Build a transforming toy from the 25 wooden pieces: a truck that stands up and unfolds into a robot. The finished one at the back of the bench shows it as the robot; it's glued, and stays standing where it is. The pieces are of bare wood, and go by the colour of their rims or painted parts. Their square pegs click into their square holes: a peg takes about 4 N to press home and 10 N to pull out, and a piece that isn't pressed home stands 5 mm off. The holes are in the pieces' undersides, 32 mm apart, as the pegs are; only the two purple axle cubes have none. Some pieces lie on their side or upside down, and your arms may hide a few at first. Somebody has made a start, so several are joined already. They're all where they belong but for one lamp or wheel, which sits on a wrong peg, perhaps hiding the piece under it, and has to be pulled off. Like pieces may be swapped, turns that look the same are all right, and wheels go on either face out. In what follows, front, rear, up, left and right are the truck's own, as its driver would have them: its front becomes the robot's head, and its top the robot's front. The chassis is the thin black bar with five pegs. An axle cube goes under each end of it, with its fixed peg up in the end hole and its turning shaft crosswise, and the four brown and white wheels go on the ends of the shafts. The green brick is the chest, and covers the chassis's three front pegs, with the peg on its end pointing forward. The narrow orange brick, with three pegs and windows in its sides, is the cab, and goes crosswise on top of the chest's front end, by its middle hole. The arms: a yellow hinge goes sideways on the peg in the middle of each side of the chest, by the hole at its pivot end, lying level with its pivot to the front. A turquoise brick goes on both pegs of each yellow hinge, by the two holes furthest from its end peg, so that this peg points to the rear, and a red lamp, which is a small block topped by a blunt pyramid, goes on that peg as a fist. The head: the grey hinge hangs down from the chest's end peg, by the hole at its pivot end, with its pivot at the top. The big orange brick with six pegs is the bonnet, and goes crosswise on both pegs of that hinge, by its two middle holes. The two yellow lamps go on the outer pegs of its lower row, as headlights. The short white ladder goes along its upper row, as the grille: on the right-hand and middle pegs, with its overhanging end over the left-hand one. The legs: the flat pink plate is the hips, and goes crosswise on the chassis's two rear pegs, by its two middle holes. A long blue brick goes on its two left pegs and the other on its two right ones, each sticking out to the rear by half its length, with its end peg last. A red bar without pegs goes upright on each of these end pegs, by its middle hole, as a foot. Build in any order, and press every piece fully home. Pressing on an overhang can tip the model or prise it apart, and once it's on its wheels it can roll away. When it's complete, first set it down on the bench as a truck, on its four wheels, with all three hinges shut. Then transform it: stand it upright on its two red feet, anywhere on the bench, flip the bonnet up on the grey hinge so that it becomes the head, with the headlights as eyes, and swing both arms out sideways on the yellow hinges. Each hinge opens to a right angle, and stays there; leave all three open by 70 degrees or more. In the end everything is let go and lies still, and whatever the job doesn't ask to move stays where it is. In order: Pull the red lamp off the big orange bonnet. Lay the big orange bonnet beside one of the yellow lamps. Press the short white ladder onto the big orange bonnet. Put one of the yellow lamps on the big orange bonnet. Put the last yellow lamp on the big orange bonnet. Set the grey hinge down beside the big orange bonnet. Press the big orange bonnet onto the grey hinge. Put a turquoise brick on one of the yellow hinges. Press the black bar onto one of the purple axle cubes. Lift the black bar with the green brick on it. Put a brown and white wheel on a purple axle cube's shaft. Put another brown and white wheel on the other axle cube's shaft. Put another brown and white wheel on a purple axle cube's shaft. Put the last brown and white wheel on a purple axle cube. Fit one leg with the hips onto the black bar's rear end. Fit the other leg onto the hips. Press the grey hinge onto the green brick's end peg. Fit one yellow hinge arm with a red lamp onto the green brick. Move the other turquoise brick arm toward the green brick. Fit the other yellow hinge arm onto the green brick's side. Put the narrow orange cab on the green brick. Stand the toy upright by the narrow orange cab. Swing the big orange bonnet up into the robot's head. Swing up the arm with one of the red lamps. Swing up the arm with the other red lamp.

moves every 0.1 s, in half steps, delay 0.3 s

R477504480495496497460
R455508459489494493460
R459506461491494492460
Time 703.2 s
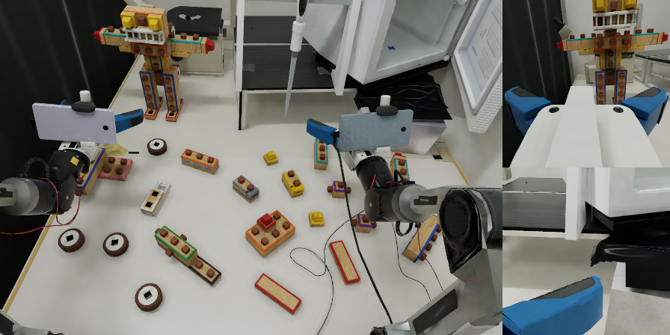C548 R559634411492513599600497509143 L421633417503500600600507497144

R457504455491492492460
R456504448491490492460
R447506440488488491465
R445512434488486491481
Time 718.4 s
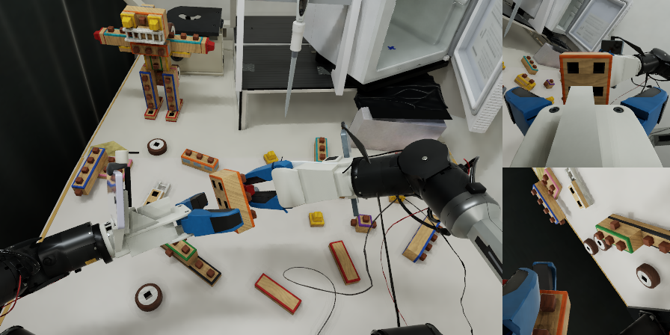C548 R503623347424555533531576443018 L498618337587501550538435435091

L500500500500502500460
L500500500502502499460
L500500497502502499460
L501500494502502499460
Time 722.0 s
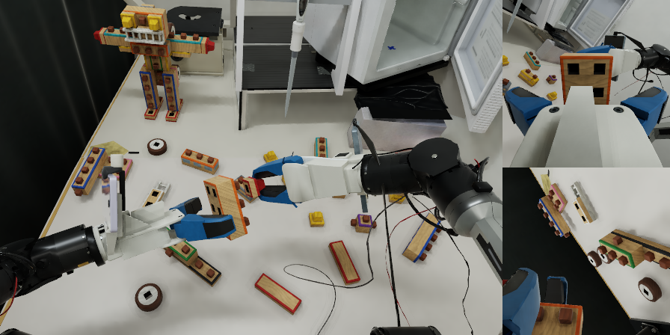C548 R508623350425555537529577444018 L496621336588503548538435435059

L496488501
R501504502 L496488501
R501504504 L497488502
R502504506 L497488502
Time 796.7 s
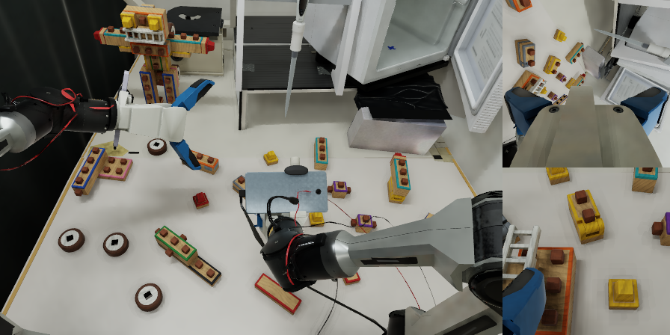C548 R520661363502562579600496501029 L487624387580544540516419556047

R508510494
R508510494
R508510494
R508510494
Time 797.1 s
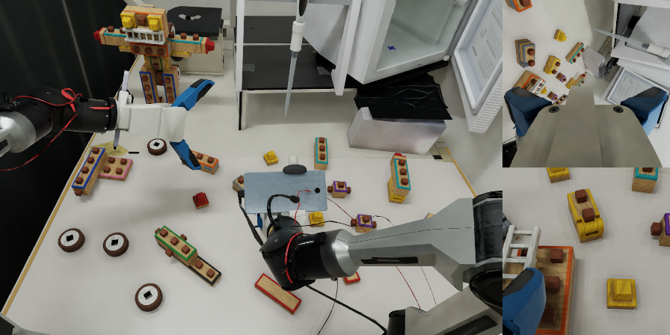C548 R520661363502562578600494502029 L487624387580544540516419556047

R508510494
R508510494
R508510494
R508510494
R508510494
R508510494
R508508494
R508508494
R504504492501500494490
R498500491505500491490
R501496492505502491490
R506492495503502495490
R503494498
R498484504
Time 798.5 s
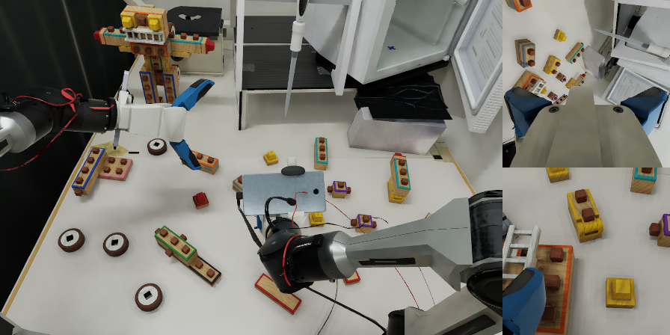C548 R520661362504561579600491502029 L487624387580544540516419556047

R499484506
R499484506
R499484506
R499484506
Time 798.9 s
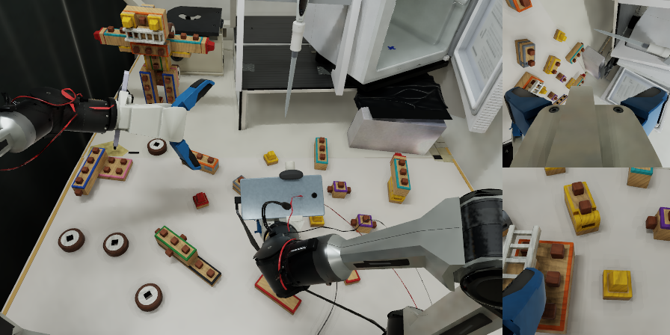C548 R521662361506562578599490501029 L487624387580544540516419556047

R498484504
R499486506
R499488506
R499488506
R498488507
R497488505
R495490507
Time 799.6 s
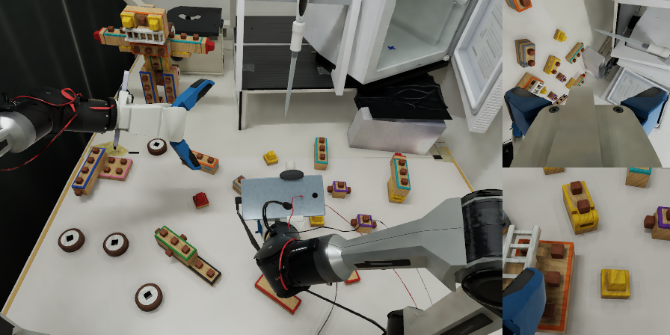C548 R522662361506563578599489500029 L487624387580544540516419556047

R494492505
R494494505
R494494505
R495494504
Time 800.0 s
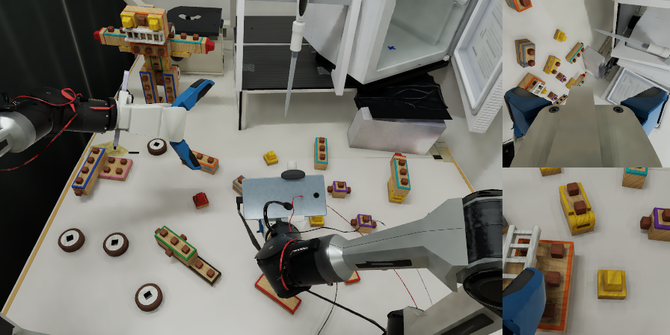C548 R522662361507562578599489500029 L487624387580544540516419556047

R494494502
R494496502
R497498502
R496498501
R496498501
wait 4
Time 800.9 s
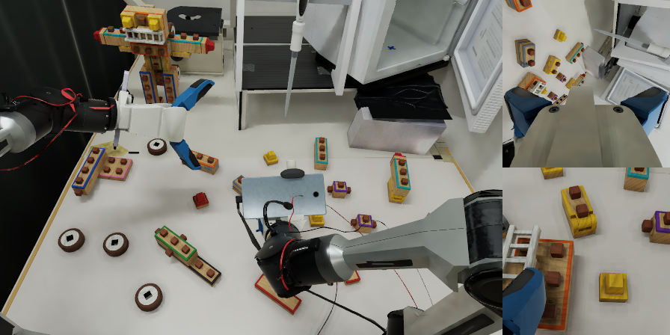C548 R522661361506562579599489500029 L487624387580544540516419556047

R501504504503500500490
R500506510506500501490
R500506510
R505510506
R508512501
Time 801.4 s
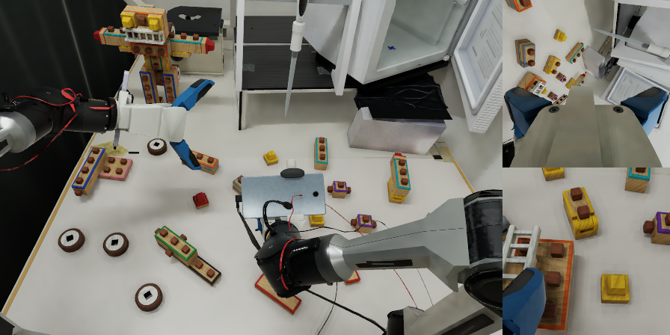C548 R521660362506561579600491500029 L487624387580544540516419556047

R509514498
R510514497
R510514497
R508512497
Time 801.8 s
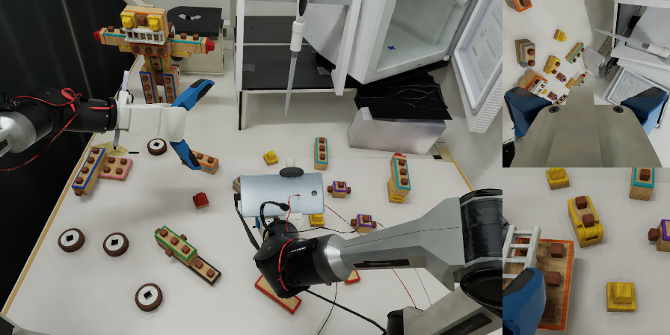C548 R520660363504559581600492500029 L487624387580544540516419556047

R504508499
R502504499
hold
hold
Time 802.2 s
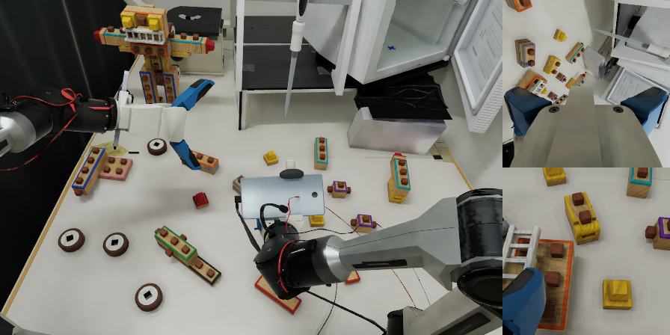C548 R521661363506559580600490500029 L487624387580544540516419556047

hold
R498514501
R497524502500502500490
R497524502
R497518500
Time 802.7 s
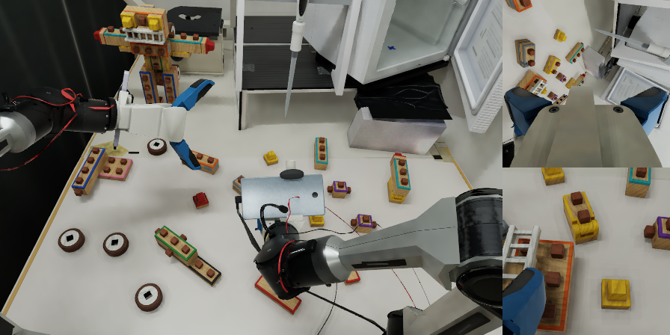C548 R521661363506559580599490500029 L487624387580544540516419556047

R501516494
R501516494
R499516496
R498516497
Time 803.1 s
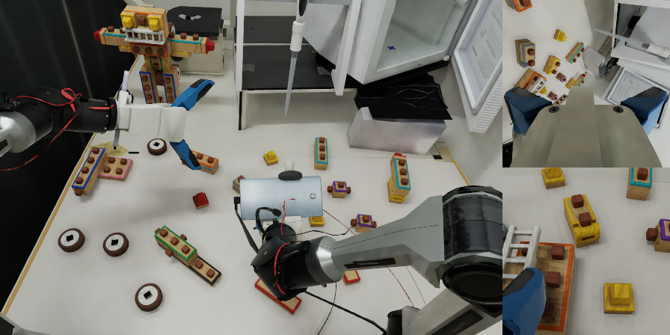C548 R521662364506557582600490499029 L487624387580544540516419556047

R496516498
R496516498
R496516498
R496516495
R498516494
R499516493
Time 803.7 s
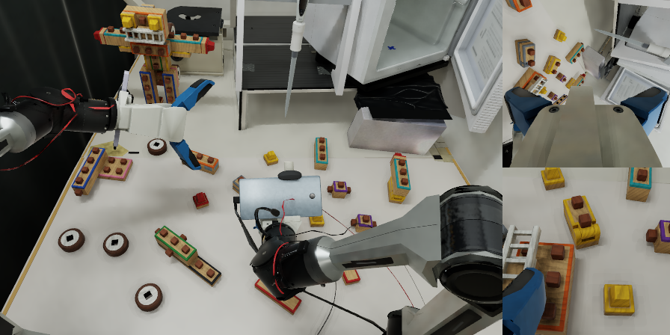C548 R521662365506557582599490499029 L487624387580544540516419556047

R501516492
R501516489
R503516488
R504514486
R506514485
R508514484
R509516483
R508516484
R506514485
R506514488494500499490
R504516489494500499490
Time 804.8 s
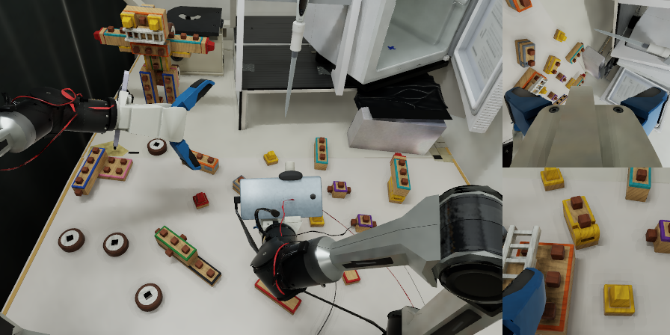C548 R521662365506557582600491499029 L487624387580544540516419556047

R503516490494500499490
R500514490494498499490
R500514490494498499490
R501516489493500498490
R501516489493498498490
R500514490494498499490
R501514492
R501514492
R501514492
R501512492
R502510493
R502508493
R501508494
R501508494
R499506496
R499506496
R499506496
R499506496
R499506496
R499506496
R499506496
R499506496
R499496496
R498486497
R499488496
R500490497
R499490498
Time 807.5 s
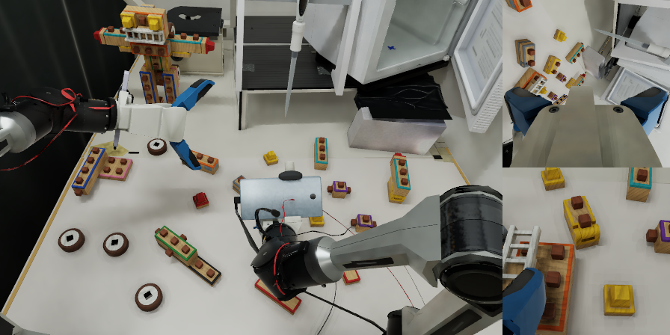C548 R521662365506557582600490499029 L487624387580544540516419556047

R497490500
R497492500
R497492502
R497492502
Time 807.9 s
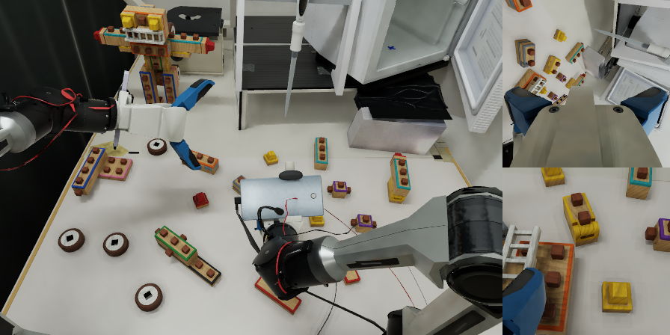C548 R521662364506558581599489500029 L487624387580544540516419556047

R497492502
R497494502
R498494504
R498494504
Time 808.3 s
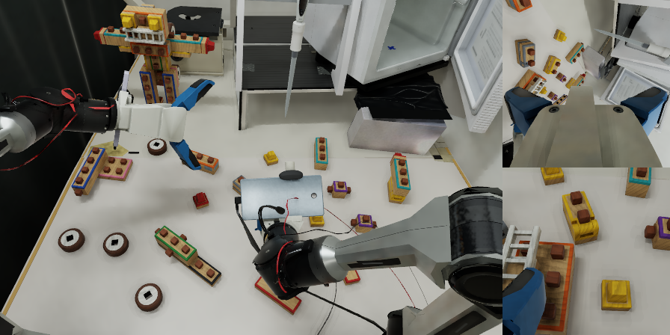C548 R521662363506559581599489500029 L487624387580544540516419556047

R498494504
R498494504
R498496504
R500496503
R500496503
R498496501
R498496501
R500496503
R500496503
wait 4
R499506508504502502490
R498514514505504503490
R499514511507504502490
R501514507
R502514503
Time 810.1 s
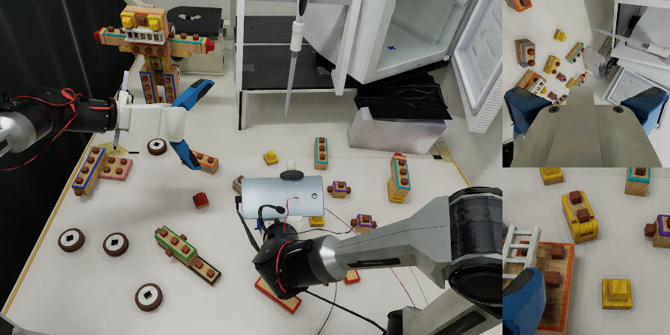C548 R521662363506559581600491499029 L487624387580544540516419556047

R506514501498498494490
R508514497498496494490
R509514495498496494490
R511512494498498494490
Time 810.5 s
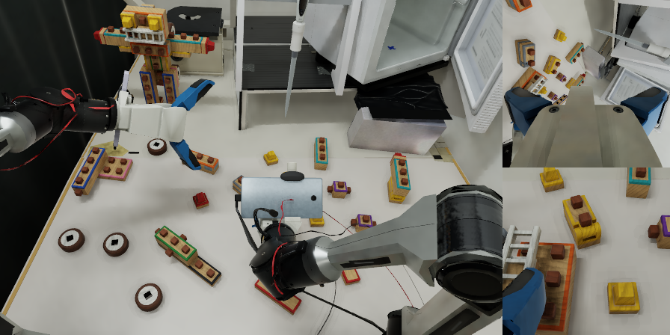C548 R520662365506556582600495496029 L487624387580544540516419556047

R511512494498498494490
R512512493498498494490
R511512494498498494490
R509512495498498494490
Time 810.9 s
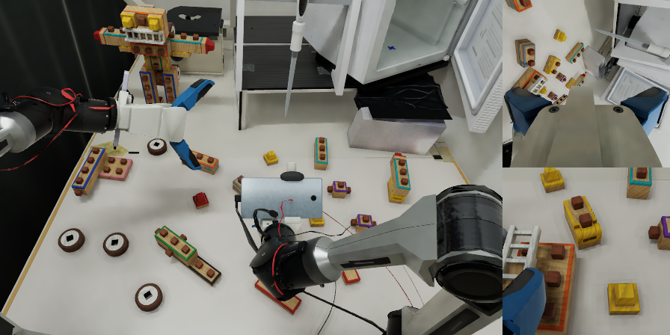C548 R520662365506556583600494497029 L487624387580544540516419556047

R508512497498498494490
R506514498498498494490
R504514499498498494490
R503512500498498494490
R504512502498498494490
R502512503498498494490
R501514504498498494490
R499514506498498494490
R501514502496498495490
R503514500496498495490
R503514498496498495490
R505514496
R506512495
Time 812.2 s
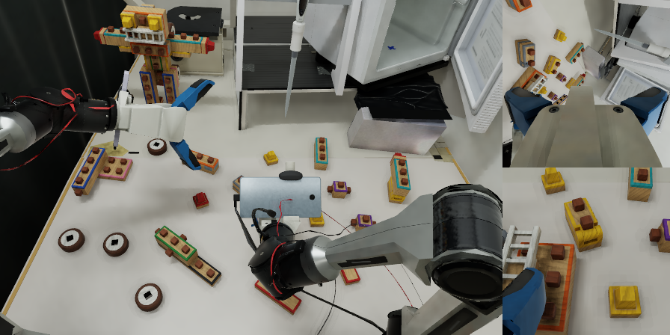C548 R520662366506556583600494497029 L487624387580544540516419556047

R508512494
R508512494
R508512494
R508512494
R506512495
R506512495
R506512495
R506510495
R506510495
R506510495
R506510495
R506510495
R506510495
R506510495
R506510495
R506510495
R506500495
R503490495
R505490496
R505492496
R503492498
R504492499
R504492499
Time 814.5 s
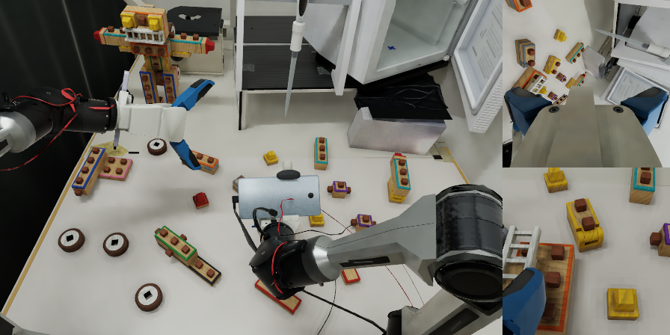C548 R520662365506556582600490500029 L487624387580544540516419556047

R504492499
R503492500
R501492502
R501492502
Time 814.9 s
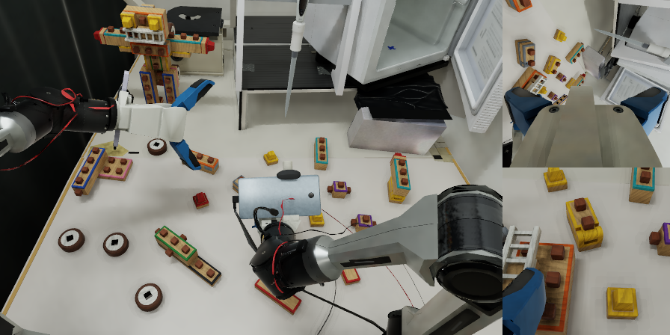C548 R520662365506557582600491500029 L487624387580544540516419556047

R500494503
R500494503
R500494503
R500494503
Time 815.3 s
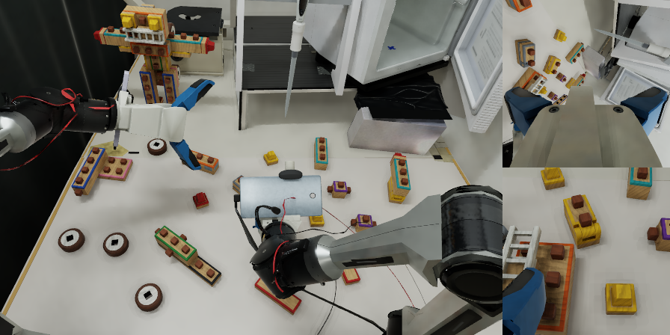C548 R520662365506557582600492498029 L487624387580544540516419556047

R500496503
R500496503
R500496503
R500496503
R500496503
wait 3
R497508510503502500490
R498516517504504502490
R498516517
R499514511
R498514504
R497514502
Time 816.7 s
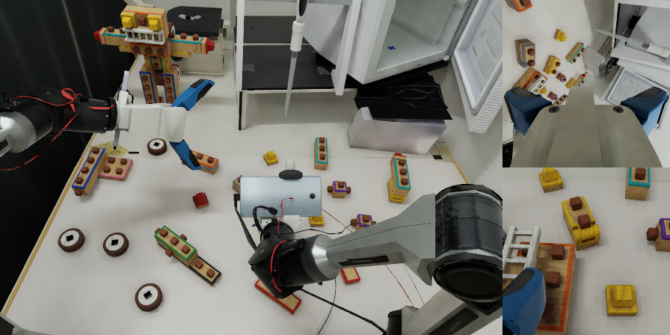C548 R520662366507556582600493496029 L487624387580544540516419556047

R497514505
R495516504
R495516504
R494514502
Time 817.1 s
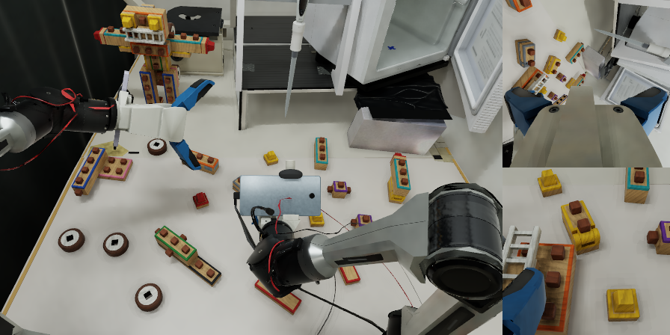C548 R520662367508555583600493495029 L487624387580544540516419556047

R494516502
R496516498
R498514497
R499516496
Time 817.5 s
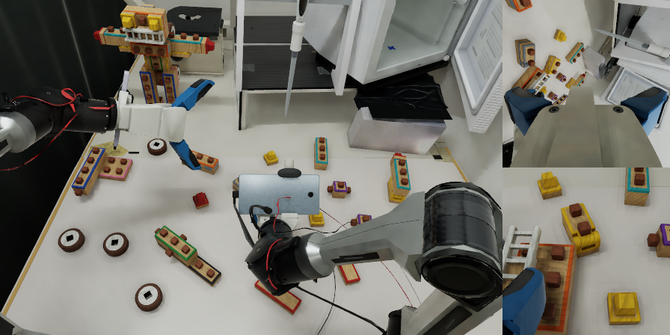C548 R520662368508555583600493495029 L487624387580544540516419556047

R499516493
R501516492
R503516490
R504514489
R506514488
R507516487
R509514485
R507514487
R504516489
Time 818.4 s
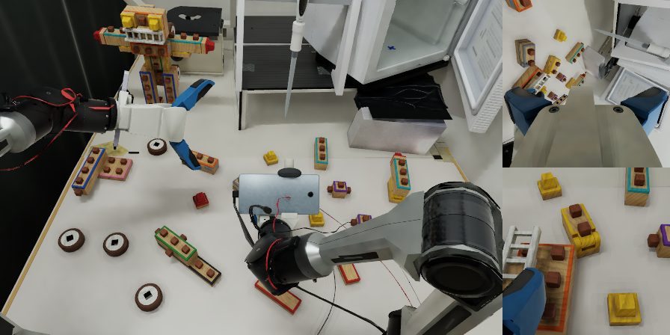C548 R520662368508554584600493495029 L487624387580544540516419556047

R503516490
R503516490
R501516492
R499516493
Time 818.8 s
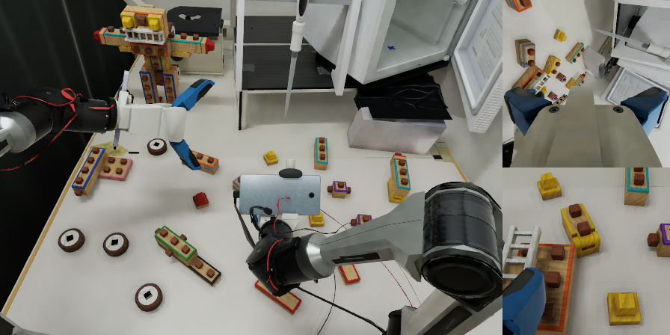C548 R520662368508554584600494495029 L487624387580544540516419556047

R499516493
R499516493
R499516493
R499516493
R499516493
R501514494
R501514494
R501514494
R501512494
R501512494
R501512494
R501512494
R501510494
R501510494
R502510496
R502508496
R502508496
R502508496
R502508496
R502508496
R502508496
R502508496
R502508496
R502498496
R502488496
R502490496
R499492496
R500492497499504506490
R500490497499504506490
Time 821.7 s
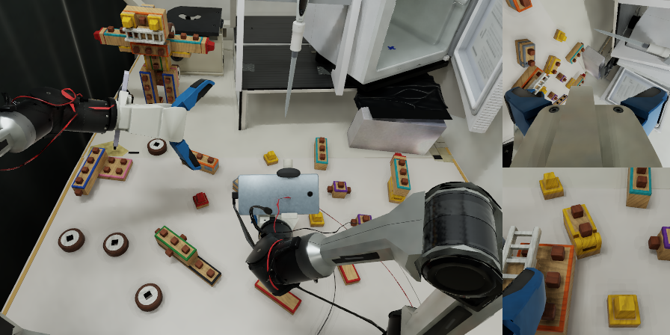C548 R520662368507555583600491497029 L487624387580544540516419556047

R500490497499504506490
R500492497499504506490
R499492498
R497492500
R498492501
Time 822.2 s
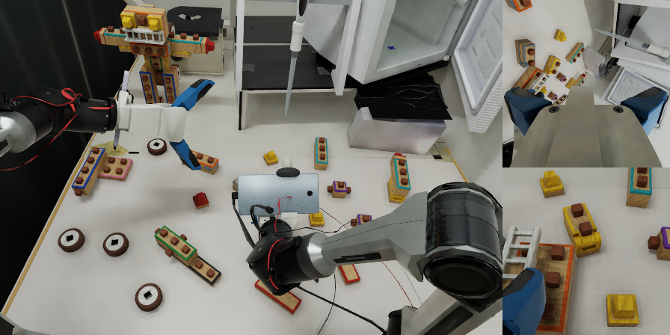C548 R520662367508555583600491497029 L487624387580544540516419556047

R497492502
R497494502
R497494502
R497494502
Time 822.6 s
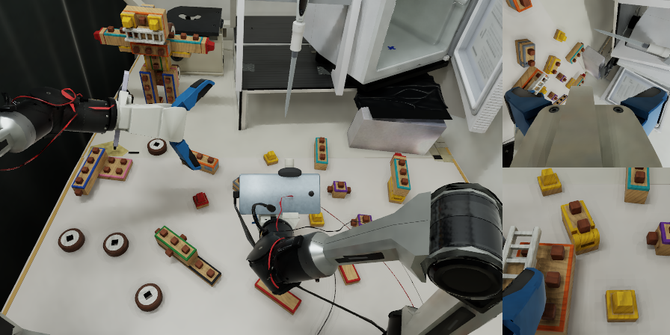C548 R520662367508556582600492496029 L487624387580544540516419556047

R500494503
R500494503
R500496503
R500496503
R500496503
R500496503
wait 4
R493508508503502498490
R489516511505502496490
R490516513505504496490
R493516508
R494516502
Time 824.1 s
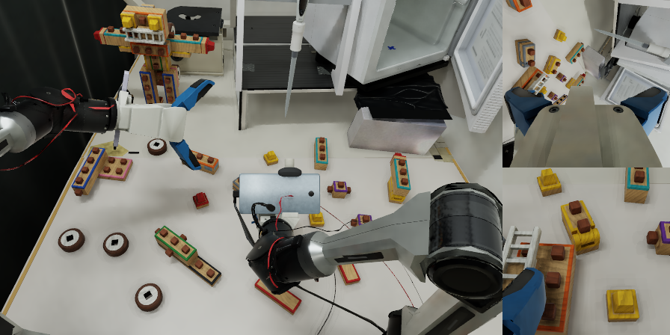C548 R520662367509556583600493494029 L487624387580544540516419556047

R496516498
R496516498
R498516497
R499514496
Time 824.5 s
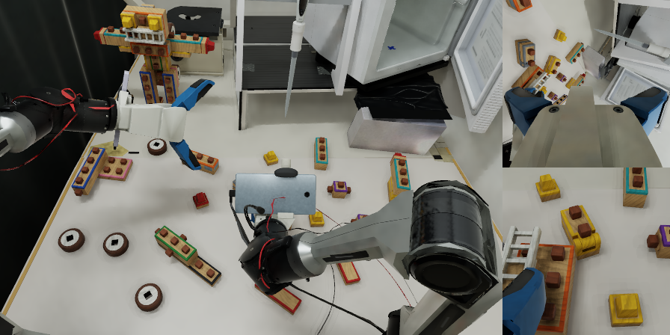C548 R520662369511554584599492492029 L487624387580544540516419556047

R499514493
R501514492
R501514494
R500516497
R499516498
R497514500
R496516501
R493516501
R491516502
R491516502
R490516503
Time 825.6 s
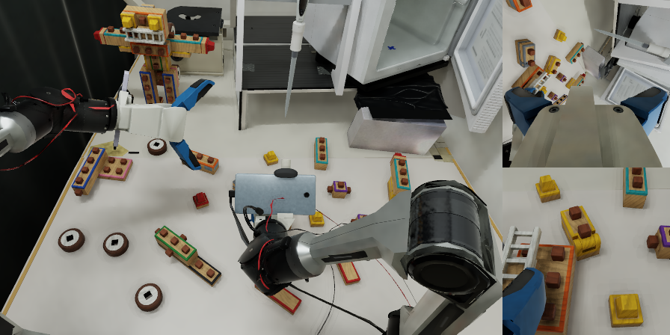C548 R520662369511553584599492492029 L487624387580544540516419556047

R488516504
R491516502
R493516498496496498490
R495516497496496498490
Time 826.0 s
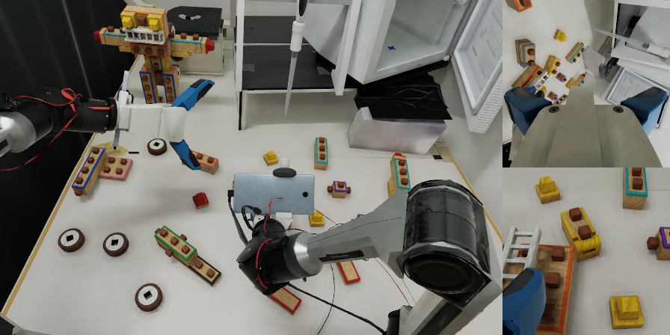C548 R519662369512553584599491492029 L487624387580544540516419556047

R495516494496496498490
R497516492496496498490
R497516492496496498490
R498516494496496498490
R498516494
R498516494
R498514494
R498514494
R499512493
R501512494
R501512494
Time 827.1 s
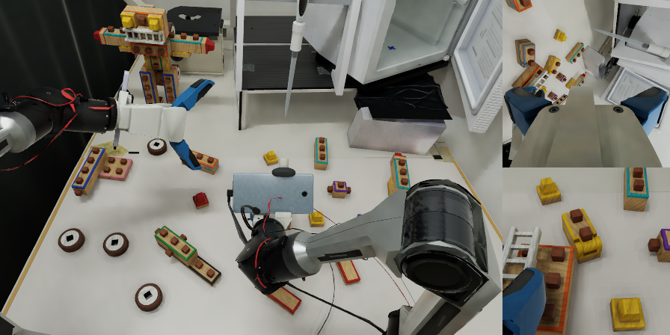C548 R519662370511552584599491492029 L487624387580544540516419556047

R501510494
R501510494
R502510496
R502510496
R501510494
R501510494
R501510494
R502510496
R502510496
R501510494
R499500496
R499490496
R499490496
R499492496
R500492497
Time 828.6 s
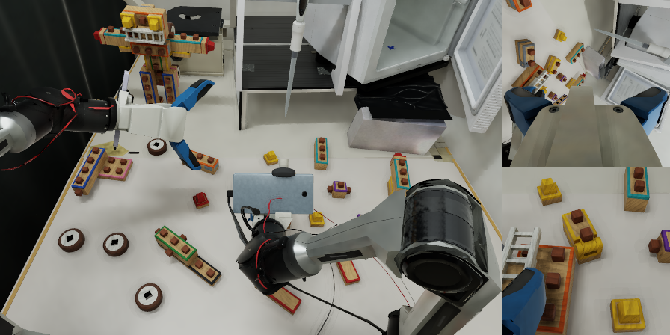C548 R519662370511552585599491493029 L487624387580544540516419556047

R500492497
R500492497
R500492497
R499494498
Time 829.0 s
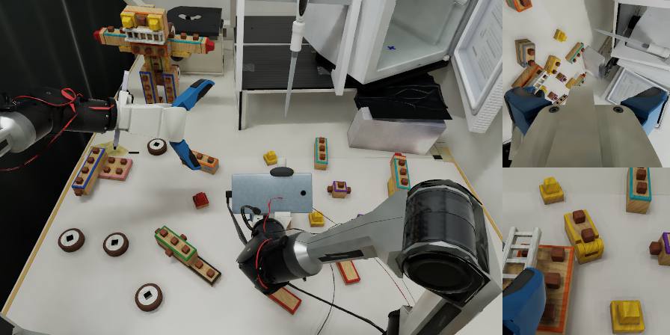C548 R519662370511553584599489494029 L487624387580544540516419556047

R500494500
R498494501
R498494501
R500496503
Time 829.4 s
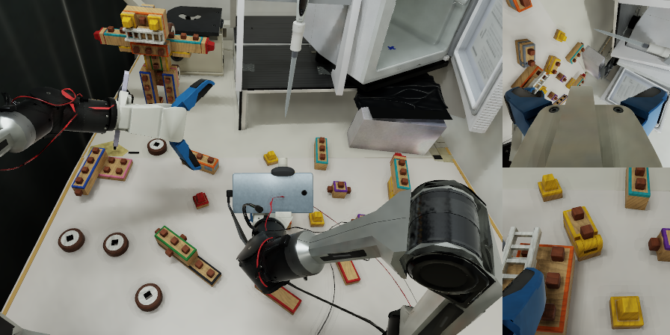C548 R519662369511554583599490494029 L487624387580544540516419556047

R500496503
R500496503
R498496501
R498496501
R500496503
R500496503
R500496503
R501524489491500507490
R504552476478502515490
R507572467473502511490
R511586456471500505490
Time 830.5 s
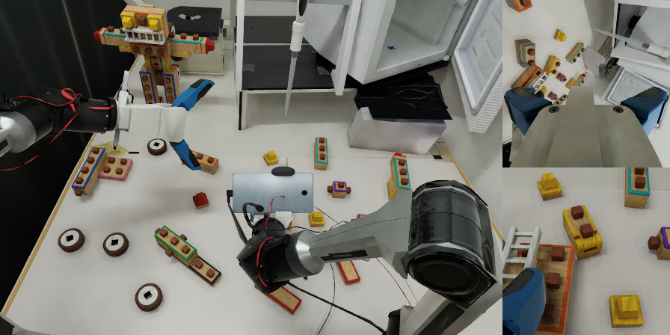C548 R519662369511554583599490493029 L487624387580544540516419556047

R510584454473500501490
R510580454476498499490
R507576457476498499490
R507576457476498499490
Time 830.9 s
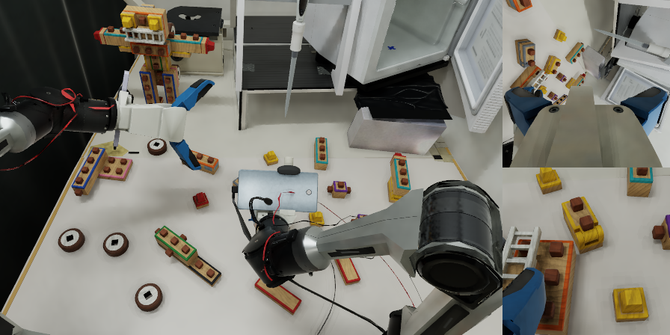C548 R519663369509558581600496492029 L487624387580544540516419556047

R503544475486496498490
R497512492496496498490
R500494500502496499490
R502478506505496496490
R505482506
R507486505
R508486507
R508488507
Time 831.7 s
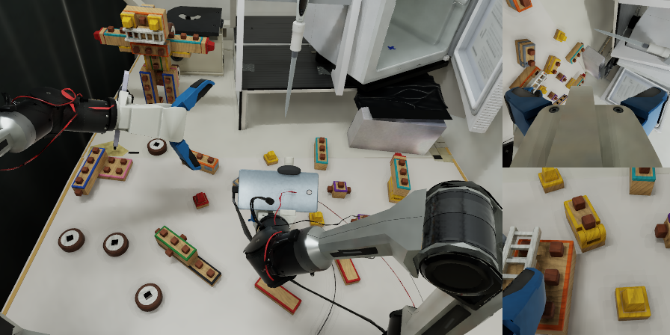C548 R519663368507558581600497493029 L487624387580544540516419556047

R508488507
R508486507
R508488507
R507488505
R507490505
R507492505
